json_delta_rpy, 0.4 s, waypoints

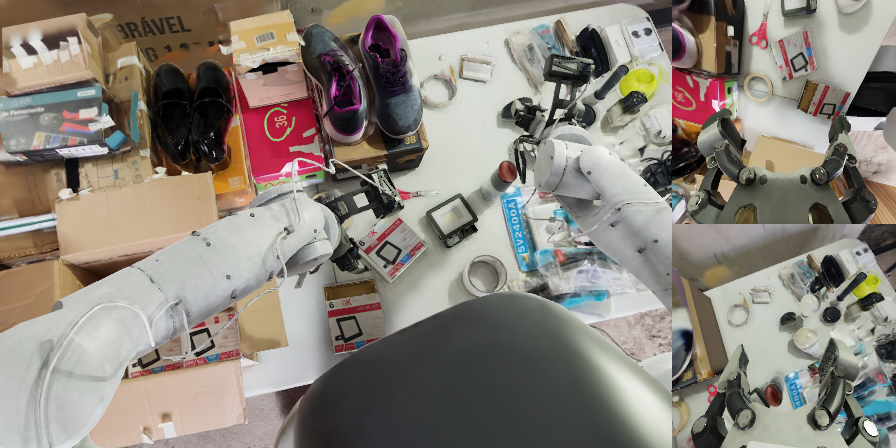R 449 -516 207, 65 -44 -62, -57 -82 -2, 98. L 378 -85 226, 8 -38 -92, -100 -2 -8, 119. Camera 184 26 1061, 25 -12 -96, -42 -91 0

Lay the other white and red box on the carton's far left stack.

{"right": {"position": {"x": 21.3, "y": -75.6, "z": -22.6}, "rotation": {"roll": 0.7, "pitch": -5.3, "yaw": -11.4}, "grip": 0.71}, "left": {"position": {"x": -8.5, "y": -88.0, "z": -83.3}, "rotation": {"roll": -1.4, "pitch": 3.3, "yaw": 14.0}, "grip": 1.00}}
